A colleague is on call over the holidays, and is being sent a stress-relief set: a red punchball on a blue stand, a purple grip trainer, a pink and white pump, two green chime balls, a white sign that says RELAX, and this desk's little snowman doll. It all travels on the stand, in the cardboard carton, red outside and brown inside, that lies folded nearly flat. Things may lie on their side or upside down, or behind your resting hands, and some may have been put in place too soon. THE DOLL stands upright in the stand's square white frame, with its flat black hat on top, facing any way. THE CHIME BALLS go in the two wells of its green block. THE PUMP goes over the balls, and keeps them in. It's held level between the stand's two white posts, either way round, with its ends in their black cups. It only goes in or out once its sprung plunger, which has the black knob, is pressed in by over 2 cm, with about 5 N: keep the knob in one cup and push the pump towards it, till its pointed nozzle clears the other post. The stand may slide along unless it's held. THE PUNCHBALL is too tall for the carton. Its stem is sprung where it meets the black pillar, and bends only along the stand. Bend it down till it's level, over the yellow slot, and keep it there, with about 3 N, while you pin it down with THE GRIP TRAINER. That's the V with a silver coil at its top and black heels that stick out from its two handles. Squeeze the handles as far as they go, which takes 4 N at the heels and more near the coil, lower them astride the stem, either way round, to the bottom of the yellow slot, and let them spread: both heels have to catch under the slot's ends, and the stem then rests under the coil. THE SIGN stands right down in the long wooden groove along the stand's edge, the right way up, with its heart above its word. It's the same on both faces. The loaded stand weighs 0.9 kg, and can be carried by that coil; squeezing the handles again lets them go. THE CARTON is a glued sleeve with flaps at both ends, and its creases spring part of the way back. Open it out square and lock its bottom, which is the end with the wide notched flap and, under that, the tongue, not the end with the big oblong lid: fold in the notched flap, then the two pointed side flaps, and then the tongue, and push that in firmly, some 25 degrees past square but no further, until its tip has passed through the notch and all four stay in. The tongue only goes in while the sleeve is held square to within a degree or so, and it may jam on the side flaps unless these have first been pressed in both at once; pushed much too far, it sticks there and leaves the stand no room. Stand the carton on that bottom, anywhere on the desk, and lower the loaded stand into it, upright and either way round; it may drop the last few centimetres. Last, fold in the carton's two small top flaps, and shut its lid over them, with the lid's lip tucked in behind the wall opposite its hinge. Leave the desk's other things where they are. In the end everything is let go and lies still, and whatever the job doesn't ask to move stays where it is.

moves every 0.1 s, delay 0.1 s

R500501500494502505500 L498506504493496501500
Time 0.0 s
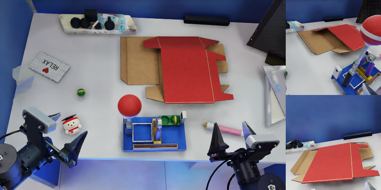C565 R568666310481503598594530517088 L468661308560525576580478444088

R501502500487505509500 L496512507486493502500
R502501499483507512500 L493515509482490503500
R503503499483508513500 L492515509482490503500
R502504499483508513500 L492516509482490503500
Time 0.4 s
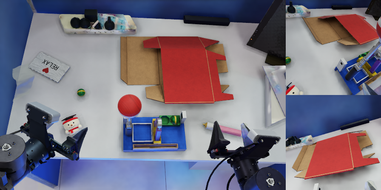C565 R568666310485517597591541507088 L466665310553540575585472455088

R502504499483507513500 L493516508482490503500
R501504499483507513494 L492515508482489504500
R499505499482507513494 L492515508482489504500
R498505499482508513495 L491515509482489504495
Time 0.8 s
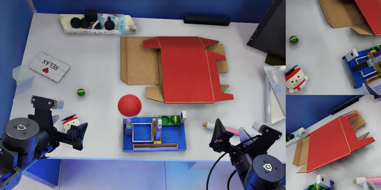C565 R568667309490539591582555485083 L464673314540563566591468475088

R497504499483508513500 L491516508482489503495
R497505499483508513500 L492515508482489503500
R496505499483507513500 L492515507482490504500
R495505499483507513500 L492515506482490504500
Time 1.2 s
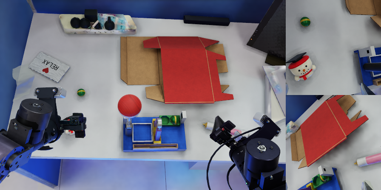C565 R566668309490557581571561465081 L461679317529579554595468495084

R493506499483507513500 L492515506482490503500
R491506499483507513500 L492515506481490503500
R491506499483507513500 L493515505481490503500
R490506499483507513494 L493515504481490504495
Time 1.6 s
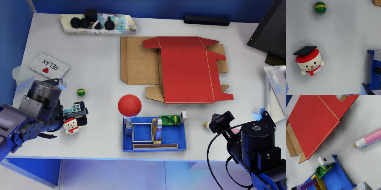C565 R563670310487571569559562448081 L459684319521590539595472512084

R489507499482507513494 L493515504481490504495
R487507500482507513500 L492515504481490504500
R485508500483507513500 L492515503481490504500
R483508500483507513500 L492514502481490504500
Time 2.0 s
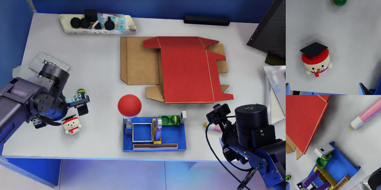C565 R559672311481583553544555430076 L457690322513597518594482530079

R482508501482507513500 L493514502481491503500
R480508501482507513500 L493514502480491503500
R479509501483507513495 L493513501480490504500
R477509502483507513494 L494507498487494503500
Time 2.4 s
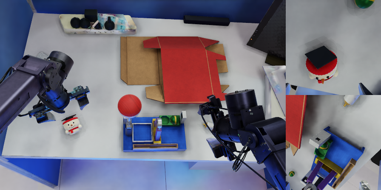C565 R552676312472589536530544415075 L455696325509600496590494544079

R475509502482507513500 L496501494494497502500
R474509502482507513500 L498497495
R474509502482507514500 L499498496
R484504500489504509500 L499498496
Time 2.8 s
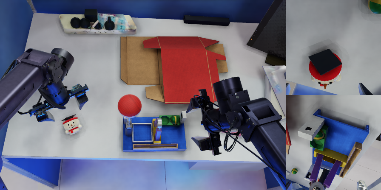C565 R543680315461590519515527405071 L454698325507599490588498548079

R485503500490504508500 L499498496
R484503502490504508500 L499498497
R484505501489504508500 L499498498
R490501500493502506500
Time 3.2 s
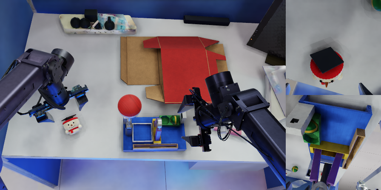C565 R537683316452587508507513401071 L454697324507599488588499548079

R491500500494502505495
R490500500494502505495
R491501500494502505500
R491501500494502505500
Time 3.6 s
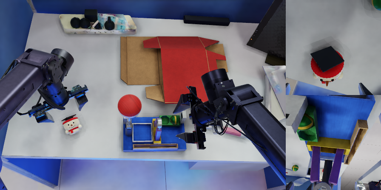C565 R535683317448586504504508400067 L454697324507599488588499548079

R491501500494502505500
R491500500494502505500
R492499499495502504500
R495499498497501503500
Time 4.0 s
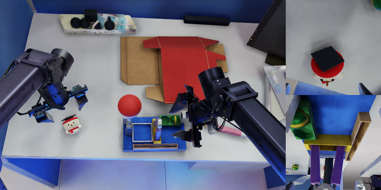C565 R532685317444583500501501400066 L454697324507599488588499548079

R498498498
R499498498
R498498498
R498499497
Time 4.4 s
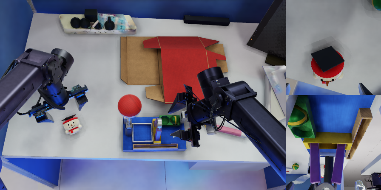C565 R531684317444583500501500400066 L454697324507599489588500548079

R499499498
hold
hold
hold
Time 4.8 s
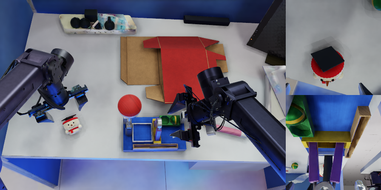C565 R531684317443582499501500400066 L454697324507599489588500548079

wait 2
R491511501 L502513499
R481523501 L503525497
R483522502 L503523498
R489516504 L503521501
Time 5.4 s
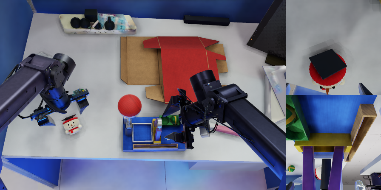C565 R525690316443582497502498400066 L454703323507599488588500548079

R492513504 L503522500
R496510503 L502521499
R499505502 L502517500
R501502502500501499460 L501511501
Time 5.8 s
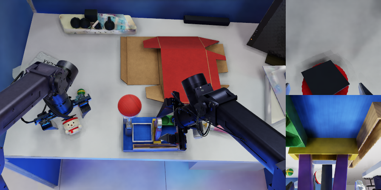C565 R524693317442582498501499400066 L455709322507599489588500548079

R502502501500501499460 L501506500
R502502501500501499472 L500503500
R501502500500501499484 L500503500
R501501500501500499484 L500503500
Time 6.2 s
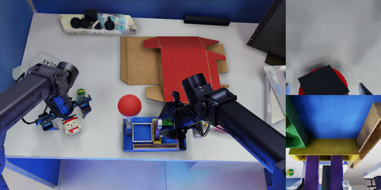C565 R524693317443582498500498400041 L455710323507599489588499548079

R501501501501500499484 L500503500
R501501501 L500503500500500500460
L500502500500500500460
L500501500500500500471
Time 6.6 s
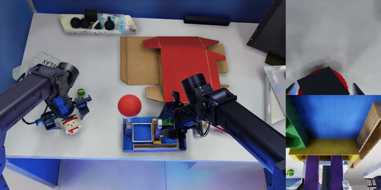C565 R524693317443582499500498400041 L455711323507599489588499548052

R502501501 L500500500500500500485
L500500500500500500485
L500500500500500500485
L501486497
L501471493501500500490
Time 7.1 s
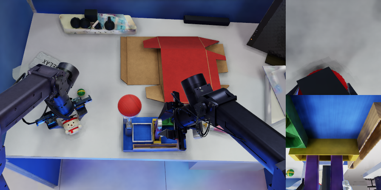C565 R524693317443582499500499400041 L455710323507599489588499548051

L502460491502500501490
L501472494
L503483483503500502490
L505486472506500503490
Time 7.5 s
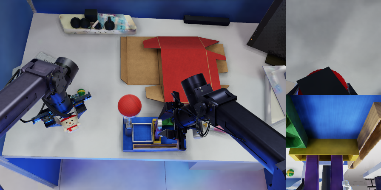C565 R524693317443582499500499400041 L456700319505599491588500548051

L508482467508501503490
L505488481506500502490
R500497500 L505492480507499503490
R500493500 L506492473509499504490
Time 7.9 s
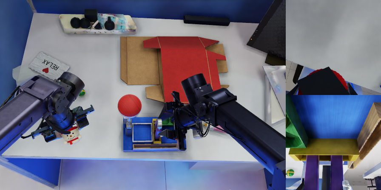C565 R524693317443582499501499400041 L459696309501600500589499546051

R500489499 L510488467510500504490
R500490499 L506492480507499503490
R500483499 L508493482508498504490
R500476499 L513492477512499506490
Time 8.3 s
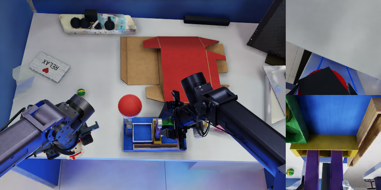C565 R524691317444583499501499400041 L462693298496599510589499545051

R499474499 L516490475513499505490
R504470500503497501490 L518491480515498507490
R507465501507493501490 L522491482518498508490
R505472501506493501490 L516493490513498505490
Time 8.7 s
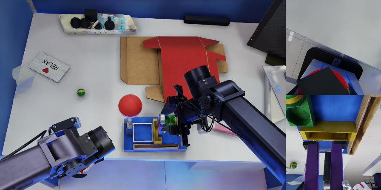C565 R526680318446584502503505400041 L471690288488595528591499541051

R507483501509490500490 L517493496514497505490
R512488503512487499490 L524492496518498508490
R515486507516485498490 L532492496521500509490
R514485508517485498490 L532492501522499509490
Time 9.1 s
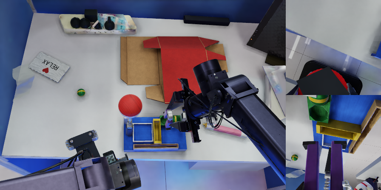C565 R530677319448585506514516402041 L480689286481588543591499541051

R512486507517485499490 L532492509522499508490
R511486506516485499490 L532493513521500508490
R506489504511489500490 L520493512515500506490
R504491503510490499490 L518495517514500506490
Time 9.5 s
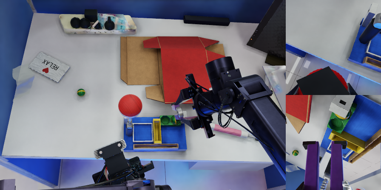C565 R536674322451586514531533411041 L493688288473574562591499541051

R504490503511489499490 L522495522514501506490
R505490503511489499490 L525498525515501506490
R504491503511489499490 L523497528514501506490
R503492503511489499490 L522497532513501506490
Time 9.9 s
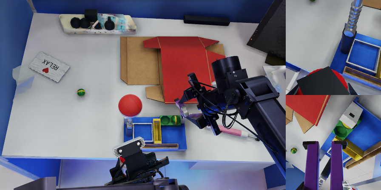C565 R539672323453586519543541420041 L502690295469562572592499540051

R503492504512489499490 L522497533512502506490
R500492503508492500490 L514496523509502505490
R500492503509492499490 L512498524508502505490
R501492503511490498490 L515500529509502505490
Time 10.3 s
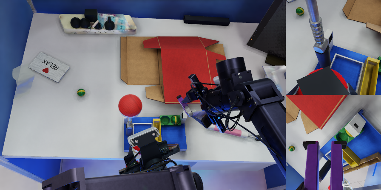C565 R541671324454586523553547429041 L509691305466552578592499540051

R501492503512490498490 L513501531509502505490
R501493503513488497490 L503502530507502503490
R501493503515486495490 L495503530505502502490
R502492504517485494490 L496500519503502501490
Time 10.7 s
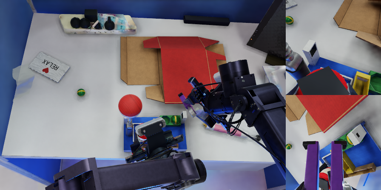C565 R544671324457585530566553446041 L511696317465546582592501539051

R502492504517485493490 L500493509503501500490
R501492504517484493490 L501490503503502501490
R502492504517484492490 L501490502503501501490
R502492504516484491490 L500491502503501501490
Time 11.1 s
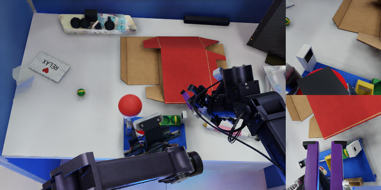C565 R546670325460584538578553466041 L511697319465546582592500539051

R503491504516485491490 L500491502503501501490
R503491504516485491490 L500493501
R503491504516485490490 L500495501
R503491504516485490490 L500498500
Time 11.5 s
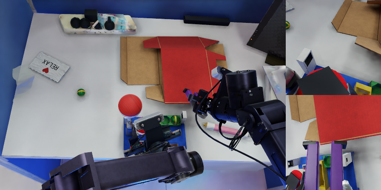C565 R550669325466581547590543492041 L511695320465544583592500538051

R504491504516485489490
R504491504516485489490
R504492504515486489490
R503493502515486488490
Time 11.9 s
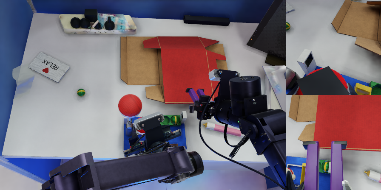C565 R552669325469578554595530511041 L511695320465544583592500538051

R503494500515486488490
R500494501511490493490
R498495500508492496490
R498496498507493496490
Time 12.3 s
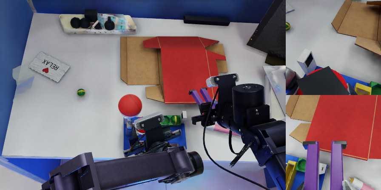C565 R555669325473574561596513527041 L511695320465543583592500538051

R498497497508493495490
R498497498508493495490
R497496499506494497490
R496494501504496500490
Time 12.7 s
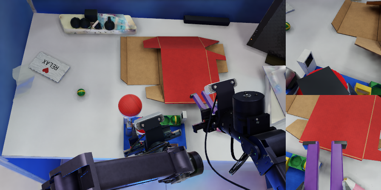C565 R557670323475573564595504532041 L511695320465543583592500538051

R495494502503497501490
R495494503503497502490
R495494503503498502490
R494493502502498503490
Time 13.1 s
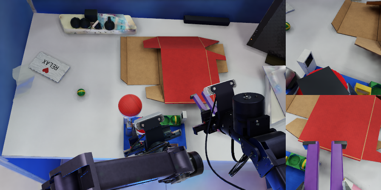C565 R557670323476572565594502533041 L511695320465543583592500538051

R495493502502498503490
R495494502502498502490
R497496501
R499497501
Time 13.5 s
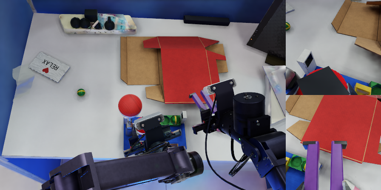C565 R556669323474571566594503535041 L511695320465543583592500538051

hold
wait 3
L501505499
L502511498
L502516497
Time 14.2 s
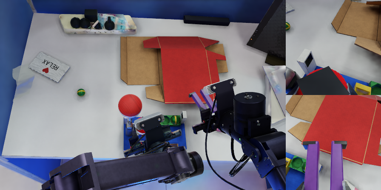C565 R556669323473570566594503535041 L512695319466543583593500538051

L502520497
L501515498
L501509499
L500506500500500500514
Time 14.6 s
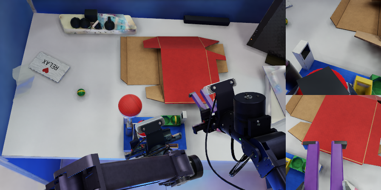C565 R556669323473570566594503535041 L512699319466543583593500538051

L500505500500500500507
L499505500
L499505499
L499505499
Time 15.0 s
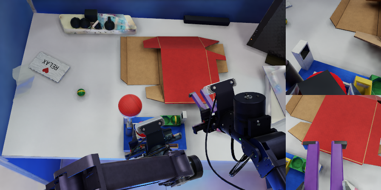C565 R556669323473570566594503535041 L512699319466543584593499538058

L500504499
L500503500
L504496486
L508489473
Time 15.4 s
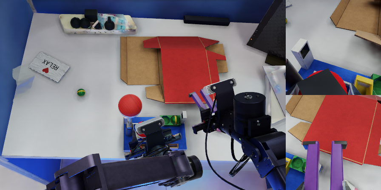C565 R556669323473570566594503535041 L512699318466542584592499538058

L509485465498500500500
L490490471495501500500
L471496478492502500500
L468497483491502498500
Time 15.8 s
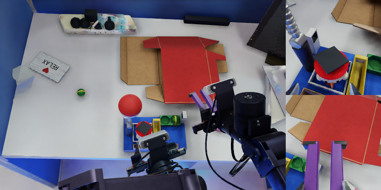C565 R556669323473570566594503535041 L512696307468545583594502535058

R488503490 L470499486492503497500
R477505481500501501490 L468502487491504498500
R474508476500504502490 L466503489490504498500
R488506486500505501490 L481502494493503498500
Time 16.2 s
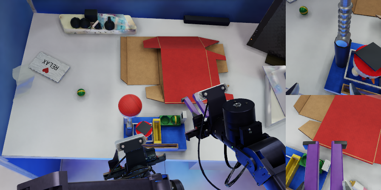C565 R548670317471570566593503537041 L497695301473555579595503531058

R488506487500506501490 L480503499493504499500
R482507482500505500490 L471504501490505499500
R475509477499505501490 L465502502488506498500
R489506486500506500490 L481502501492505499500
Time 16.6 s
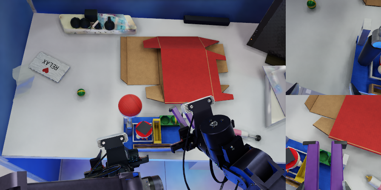C565 R539671310471569567593504536041 L485695301477563574596504526058

R489508487500506500490 L484503504491506499500
R483510484500506499490 L478504509489507499500
R476512479500506500490 L473502513488507498500
R489507488500506500490 L486503507492506499500
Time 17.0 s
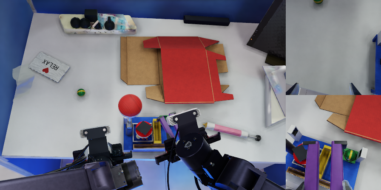C565 R531674304473569567594504534041 L477696303482571568598506521058

R489506491501507500490 L488503509491507499500
R481507488502507499490 L483504514489507499500
R474509483501506499490 L478502519488508498500
R488505491502506500490 L489502511492507498500
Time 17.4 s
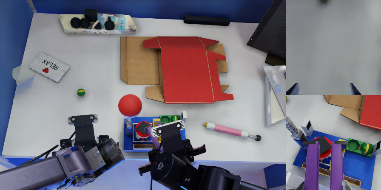C565 R520677297475569568595503531041 L467697309487580558599507514058

R488505494502506500490 L492502513492508498500
R480507492503507499490 L489502519490508498500
R473510488503506499490 L484501525489508498500
R487506495503506500490 L494499516493507497500
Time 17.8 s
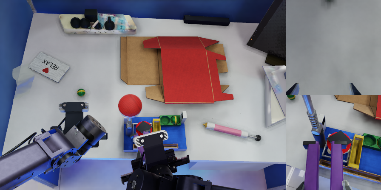C565 R511681292478568570596503528041 L461698315491587549600507507058

R487505498503506500490 L498500520492508497500
R478507498504507500490 L497500529490508497500
R472511495504507499490 L493500535489508498500
R472511498505507500490 L498501534490509498500
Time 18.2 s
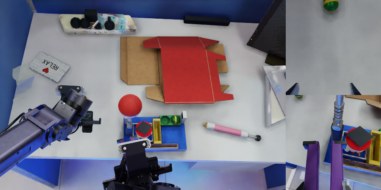C565 R502684290480567571597504523041 L458698324495591540600505500058

R473510502505508500490 L503500535491508497500
R473510504505508500490 L505500536491507497500
R487505504505505499490 L505500521494505498500
R488506508505505498490 L505500520494505498500
